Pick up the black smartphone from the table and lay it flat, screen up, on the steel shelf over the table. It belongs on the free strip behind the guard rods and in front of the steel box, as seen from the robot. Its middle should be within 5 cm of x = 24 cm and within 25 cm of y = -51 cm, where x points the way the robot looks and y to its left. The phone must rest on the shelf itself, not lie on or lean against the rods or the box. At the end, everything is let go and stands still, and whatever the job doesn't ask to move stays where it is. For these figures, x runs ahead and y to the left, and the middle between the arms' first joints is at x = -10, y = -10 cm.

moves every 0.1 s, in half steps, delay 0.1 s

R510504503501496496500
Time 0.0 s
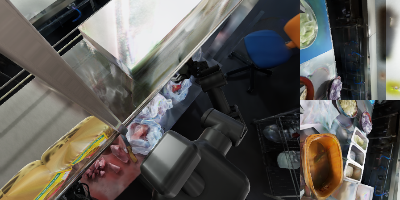C571 R532721372422557525530500595107e606711285 L387724245446528579583501556107e492718161

R522508507503492492500
R529512511504490491500
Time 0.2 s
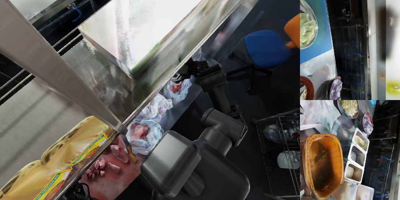C571 R533721372423559523527498596107e607710286 L387724245446528579583501556107e492718161

R530514510502490491500
R520508507500494493500
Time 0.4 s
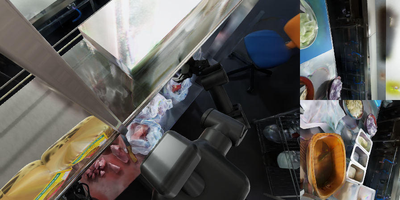C571 R535722373423560521524497597107e609709287 L387724245446528579583501556107e492718161

R520508507502496494500
R522510507503492492500
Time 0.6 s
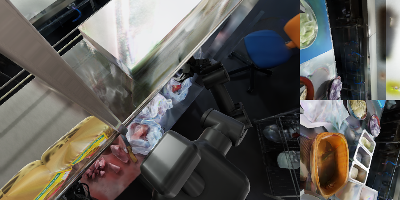C571 R537723373424562520521495598107e611707288 L387724245446528579583501556107e492718161

R528514509502490491500
R529512511503490490500
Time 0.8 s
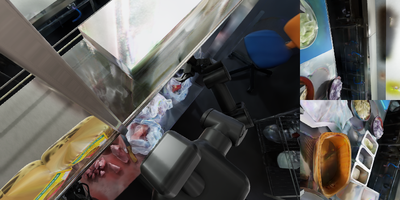C571 R540724374425564517517494598107e613706289 L387724245446528579583501556107e492718161

R529512511503492490500
R527510507502492491500
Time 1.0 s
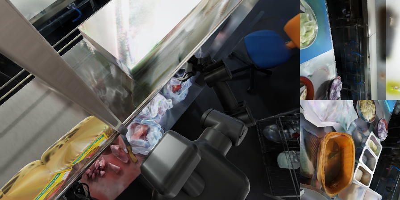C571 R542725375427566516515493599107e614704290 L387724245446528579583501556107e492718161

R528510509502490491500
R529512511504490491500
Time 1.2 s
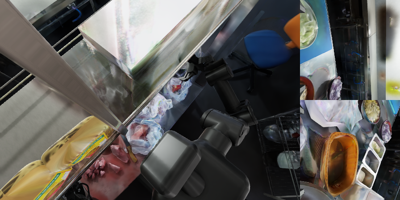C571 R545726376429569513510491599107e616702291 L387724245446528579583501556107e492718161

R529512511504492491500
R528512509502492491500
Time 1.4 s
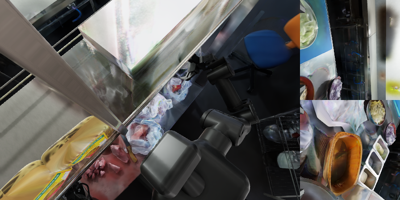C571 R548728377430571512506489599107e617701292 L387724245446528579583501556107e492718161

R528510509503490490500
R528510509503490490500
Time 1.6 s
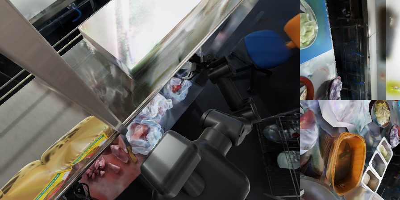C571 R551729378432573510502488599107e619699293 L387724245446528579583501556107e492718161

R528512509502492491500
R527512510502492491500
